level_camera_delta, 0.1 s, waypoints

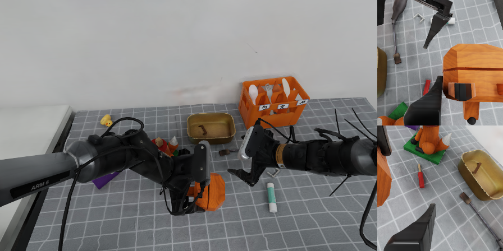R 123 507 328, -57 68 46, 44 -22 87, 99. L 10 481 215, 55 83 2, -9 8 -99, 82. Camera 616, -3 75 66, 100 3 0

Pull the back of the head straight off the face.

R510491459499491502501 L500500500500500500459
